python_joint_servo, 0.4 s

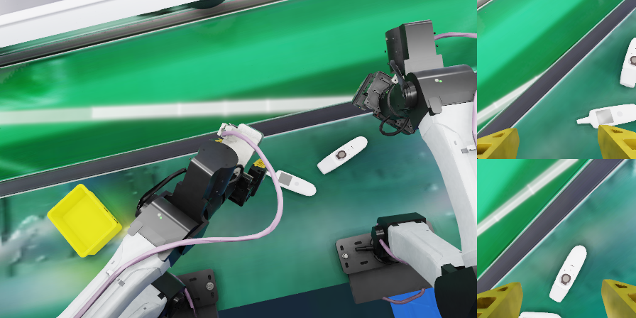R joints -5 67 60 -64 2 38, 246 -255 174, 33 -6 -94, -65 -74 -18, 57. L joints -48 57 40 -27 -5 -2, 211 16 171, 55 -48 -68, -68 -73 -3, 57. Camera -4 7 877, 29 2 -96, -21 -97 -9
right.servo_j([-0.084, 1.174, 1.055, -1.117, 0.032, 0.656])
right.gripper.move(0.057)
left.servo_j([-0.845, 0.996, 0.704, -0.465, -0.092, -0.035])
left.gripper.move(0.057)

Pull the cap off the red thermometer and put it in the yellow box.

right.servo_j([-0.096, 1.289, 1.047, -1.176, -0.018, 0.824])
right.gripper.move(0.056)
left.servo_j([-0.963, 1.202, 0.707, -0.262, -0.049, -0.012])
left.gripper.move(0.056)
